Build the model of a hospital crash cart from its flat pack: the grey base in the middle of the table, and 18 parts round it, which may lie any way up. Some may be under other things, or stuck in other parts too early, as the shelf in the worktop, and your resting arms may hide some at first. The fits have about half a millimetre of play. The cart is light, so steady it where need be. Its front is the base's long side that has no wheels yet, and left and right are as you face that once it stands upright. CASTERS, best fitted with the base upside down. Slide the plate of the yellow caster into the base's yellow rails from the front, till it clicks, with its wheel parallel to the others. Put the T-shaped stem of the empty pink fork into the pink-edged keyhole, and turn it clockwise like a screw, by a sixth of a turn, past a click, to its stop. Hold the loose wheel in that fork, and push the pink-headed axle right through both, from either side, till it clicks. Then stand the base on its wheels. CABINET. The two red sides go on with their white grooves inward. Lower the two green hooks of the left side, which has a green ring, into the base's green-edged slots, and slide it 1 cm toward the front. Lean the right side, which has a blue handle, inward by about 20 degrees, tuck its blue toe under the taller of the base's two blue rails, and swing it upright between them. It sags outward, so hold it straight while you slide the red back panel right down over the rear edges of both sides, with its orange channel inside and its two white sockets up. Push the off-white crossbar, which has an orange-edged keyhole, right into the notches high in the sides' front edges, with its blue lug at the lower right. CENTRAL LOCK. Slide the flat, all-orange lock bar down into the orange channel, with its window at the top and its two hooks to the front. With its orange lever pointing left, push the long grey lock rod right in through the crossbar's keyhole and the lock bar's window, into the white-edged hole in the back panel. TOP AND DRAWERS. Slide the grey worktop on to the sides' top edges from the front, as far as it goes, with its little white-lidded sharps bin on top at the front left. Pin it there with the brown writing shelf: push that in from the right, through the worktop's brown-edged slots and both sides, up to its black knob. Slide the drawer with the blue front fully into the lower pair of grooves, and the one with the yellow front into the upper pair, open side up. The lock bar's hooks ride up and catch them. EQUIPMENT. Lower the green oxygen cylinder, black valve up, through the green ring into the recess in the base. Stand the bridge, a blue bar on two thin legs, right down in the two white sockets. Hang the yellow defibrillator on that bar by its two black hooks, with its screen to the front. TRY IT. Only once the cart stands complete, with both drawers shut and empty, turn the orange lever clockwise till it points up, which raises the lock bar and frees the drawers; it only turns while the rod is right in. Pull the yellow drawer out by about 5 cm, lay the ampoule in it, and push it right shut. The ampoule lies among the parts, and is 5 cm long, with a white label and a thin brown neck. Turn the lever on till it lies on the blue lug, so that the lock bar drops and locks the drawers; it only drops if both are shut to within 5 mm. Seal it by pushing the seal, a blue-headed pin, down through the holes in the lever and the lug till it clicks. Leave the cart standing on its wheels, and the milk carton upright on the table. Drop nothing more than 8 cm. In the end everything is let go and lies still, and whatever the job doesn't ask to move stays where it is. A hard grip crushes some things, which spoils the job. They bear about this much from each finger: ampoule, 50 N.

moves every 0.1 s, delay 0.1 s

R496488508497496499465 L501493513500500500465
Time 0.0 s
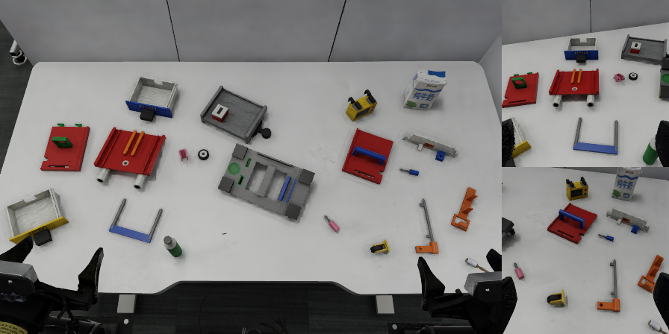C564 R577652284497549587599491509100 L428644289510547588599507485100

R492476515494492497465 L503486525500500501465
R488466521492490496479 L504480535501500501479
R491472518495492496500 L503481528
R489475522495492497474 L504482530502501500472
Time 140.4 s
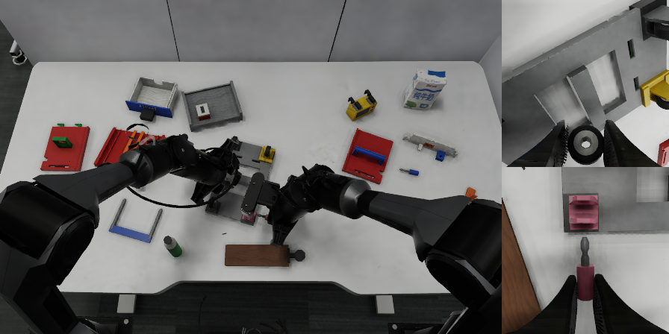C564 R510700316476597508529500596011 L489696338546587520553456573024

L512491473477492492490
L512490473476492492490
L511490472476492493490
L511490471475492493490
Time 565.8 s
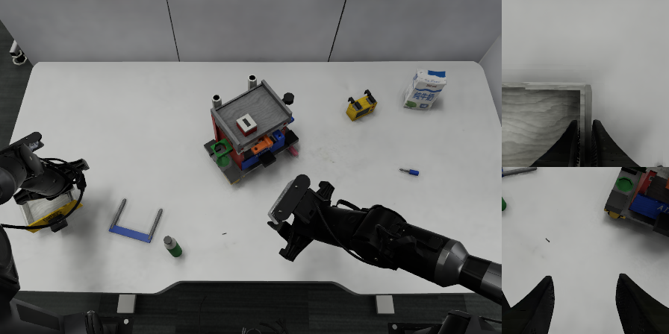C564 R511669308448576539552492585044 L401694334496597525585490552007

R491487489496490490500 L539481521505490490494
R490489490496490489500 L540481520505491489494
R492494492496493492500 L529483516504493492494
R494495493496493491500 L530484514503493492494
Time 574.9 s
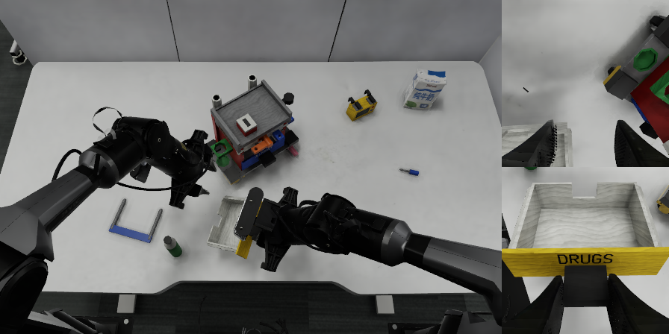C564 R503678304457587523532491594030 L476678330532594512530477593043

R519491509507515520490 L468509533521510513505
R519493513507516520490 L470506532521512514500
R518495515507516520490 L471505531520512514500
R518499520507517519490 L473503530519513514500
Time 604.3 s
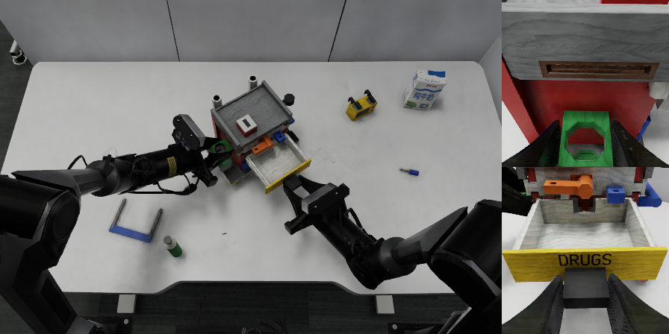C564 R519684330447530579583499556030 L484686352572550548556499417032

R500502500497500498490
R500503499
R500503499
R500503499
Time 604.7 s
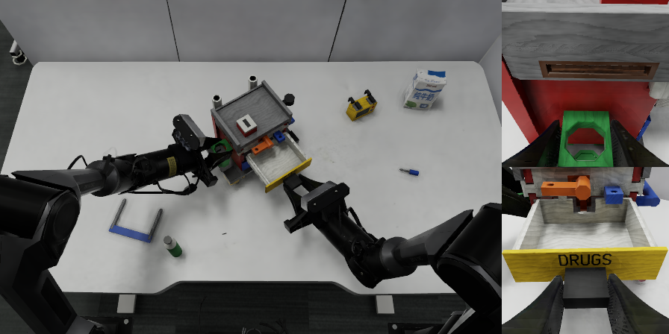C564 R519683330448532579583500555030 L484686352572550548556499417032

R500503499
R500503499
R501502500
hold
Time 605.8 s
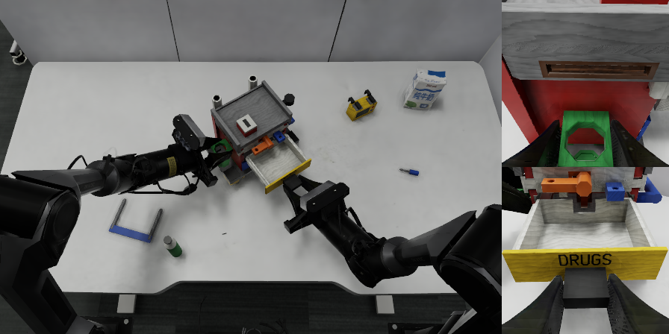C564 R519684330448533578583499556030 L484686352572550548556499417032

R499499502
hold
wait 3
R499500501
R498501502
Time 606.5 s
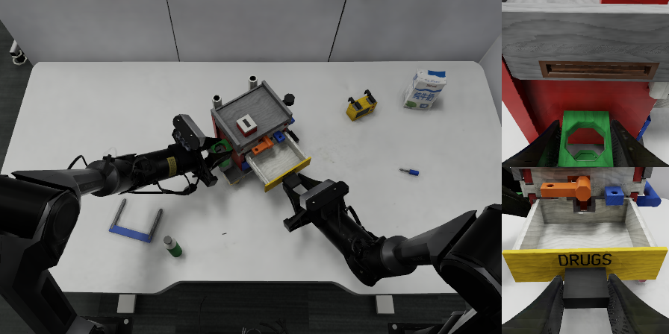C564 R519683331448533579583500555030 L484686352572550548556499417032

R498501503
R498501504
R497501504
R497501503
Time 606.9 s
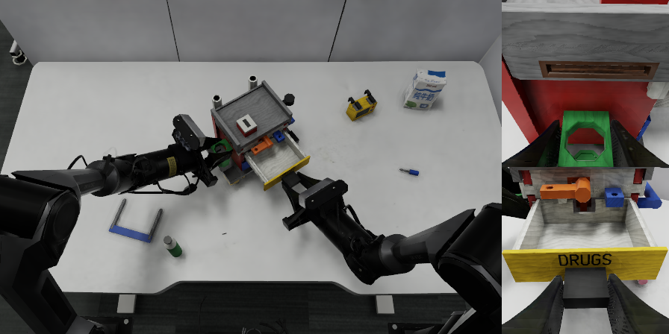C564 R519683332448532579583499555030 L484686352572550548556499417032

R497501503
R497501504
R497501504
R497501504
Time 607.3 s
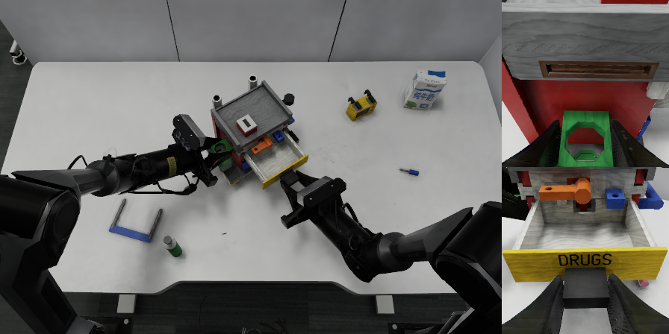C564 R518684333448533579583500555030 L484686352572550548556499417032

R497500503
R498500502
hold
hold
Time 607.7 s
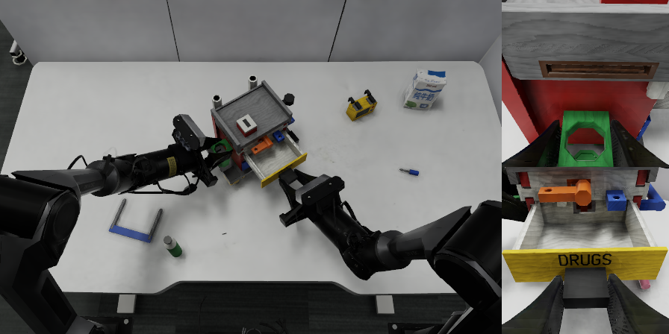C564 R517684334448533579583500555030 L484686352572550548556499417032

hold
R498500503
R496500506
R495500507
R495500507
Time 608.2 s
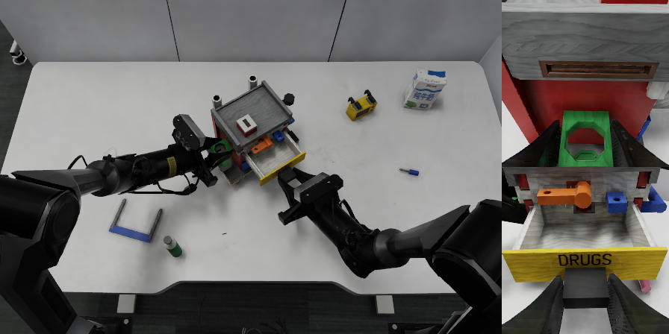C564 R517684335448533579583500555030 L484686352572550548556499417032

R496500507
R496500507
R495500507
R495500507
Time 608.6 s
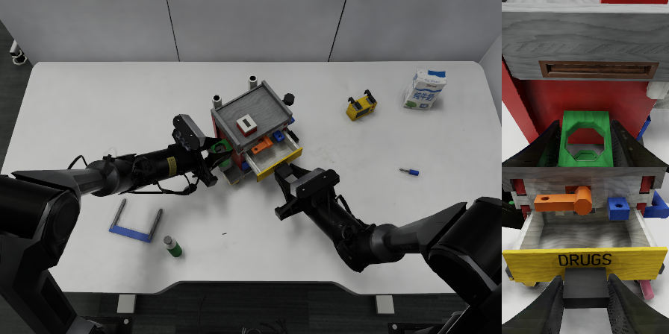C564 R515684337448533579583500555030 L484686352572550548556499417032

R495500507
R496500507
R495500507
R495500506
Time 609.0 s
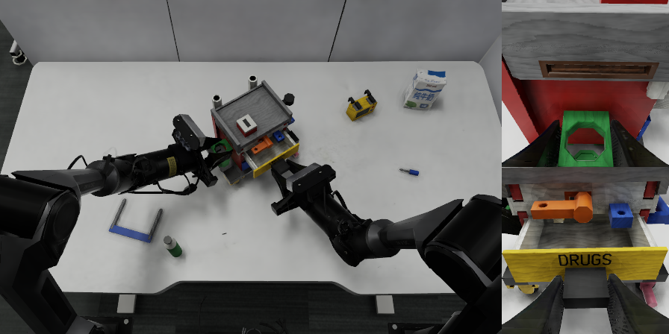C564 R514684339448533579583500555030 L484686352572550548556499417032

R495500507
R496500507
R496500507
R496500507
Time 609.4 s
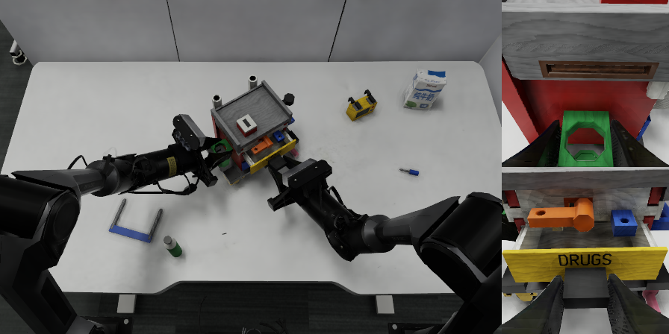C564 R512684342448533579583500555030 L484686352572550548556499417032

R495500507
R495500507
R495500507
R496500506
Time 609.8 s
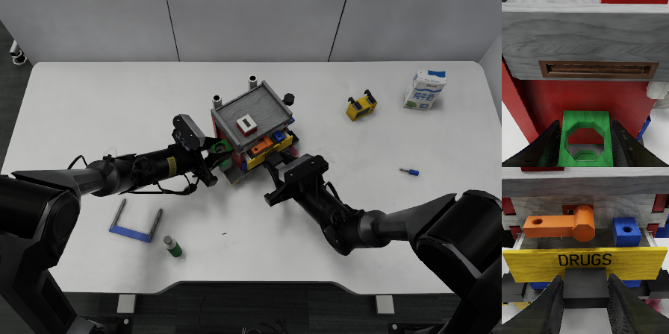C564 R510684344448533579583500555030 L484686352572550548556499417032

R496500507
R495500507
R495500508
R495500507
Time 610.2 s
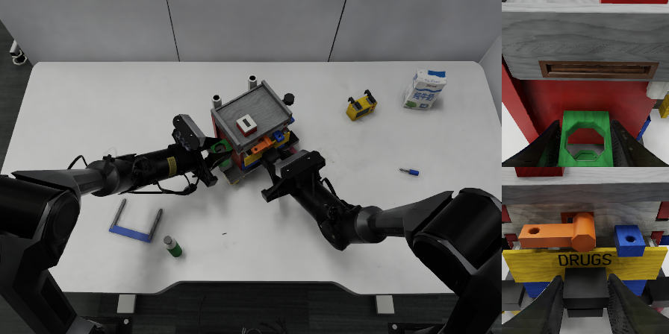C564 R509684346448533579583500555030 L484686352572550548556499417032

R496499506
R496498505
R498499503
R499500501
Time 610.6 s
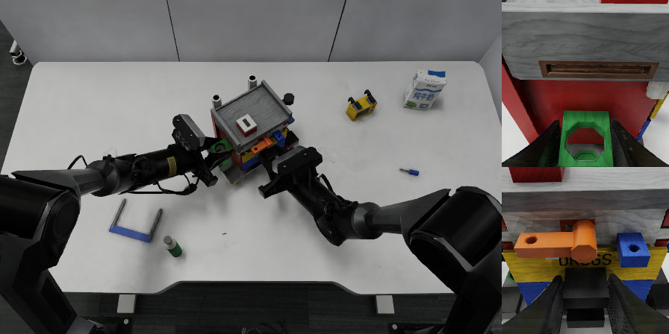C564 R508684348448533579583500556030 L484685352572550549556499417032

hold
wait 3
R500500500500500499514 L501500500500500500519
R500500500500500499511 L500501500500500500519
R500500500500500499509 L500501500500500500517
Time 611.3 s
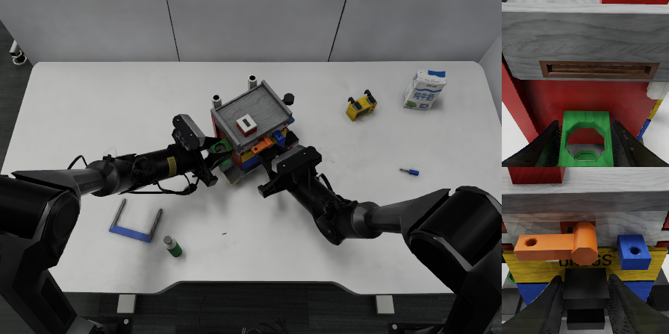C564 R507683348448533579583500556035 L484685352572550549556499417041

R500502499
R501503499
R501502499
R501502499
R504500493 L494497497
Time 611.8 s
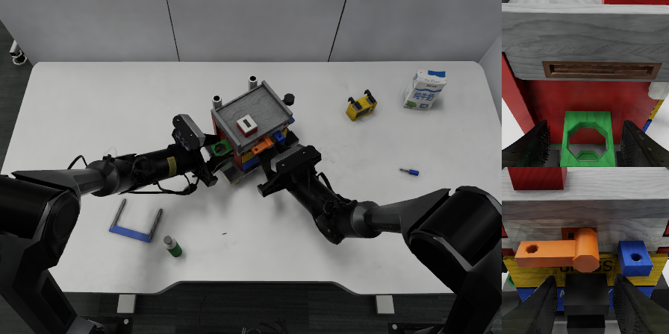C564 R507683349447532579583499556040 L484685352572550549556499417050

R508497487 L488493494
R512495481 L483490491501499500500
R515494477499499500500 L483487489
R517493473498499499500 L483487493503499502500
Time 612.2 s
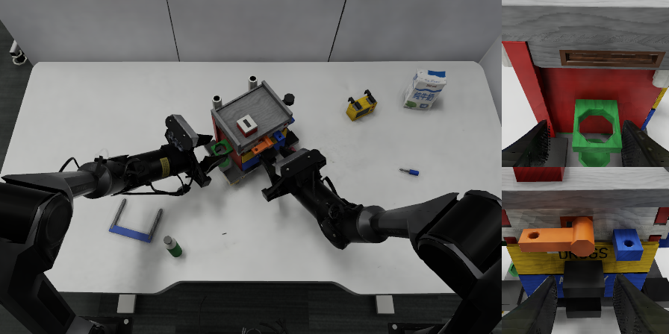C564 R510683345448534578583499555040 L480684351571550550558500418050

R519493471496498498500 L483489496504498504500
R521496466494498497500 L482491501504496506500
R524502463492498496500 L479494505505494507500
R518504470493497497500 L483496504504495506500
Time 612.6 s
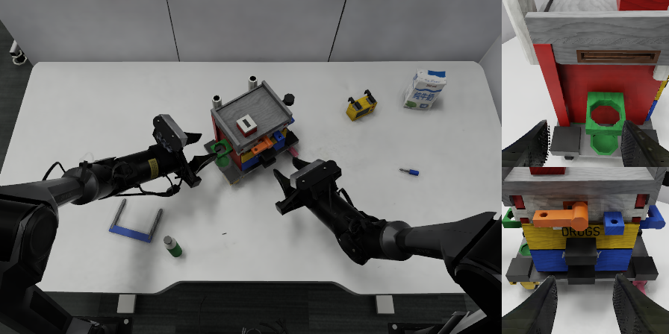C564 R517680336448538577583499556040 L475681351568550554560505420050

R510504481496498498500 L478496508505493508493
R503502491 L471495511506491511493
R500501495 L462495513507488515490
R500501496 L456495514507486517493
